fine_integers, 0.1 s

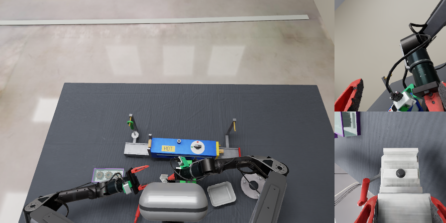R 292 -6 138, -3 66 -75, 8 -74 -66, 44. L 281 102 276, 19 -92 35, -80 -35 -49, 67. Camera 62 -3 1261, 48 2 -88, -1 -100 -2
29195,-637,13835,-24128,-1154,-41,4394,28082,10239,27552,8506,-12256,19790,6691

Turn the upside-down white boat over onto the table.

28901,1695,10071,-24501,-4996,-2385,3306,28085,10247,27545,8524,-12268,19795,6770
